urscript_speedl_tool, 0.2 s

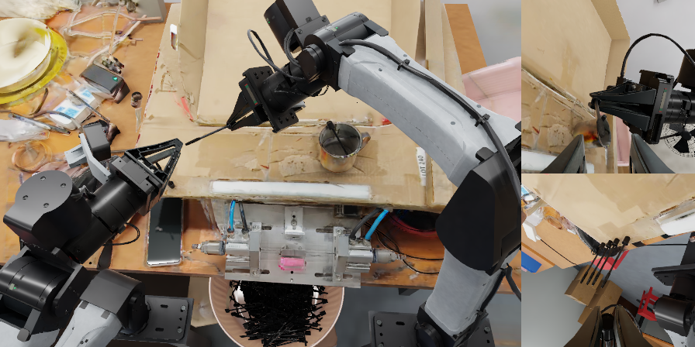R -62 492 376, -73 68 -2, 45 47 -76, 10. L -152 455 295, 56 14 82, 36 -93 -9, 29. Camera 778, -4 87 49, 100 4 0

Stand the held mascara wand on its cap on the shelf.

speedl(in_tool([0.000, 0.000, 0.000, 0.00, 0.00, 0.00]), a=5) # right
rq_move(242) # right
speedl(in_tool([-0.014, 0.002, 0.005, 0.02, -0.07, 0.00]), a=5) # left
rq_move(177) # left
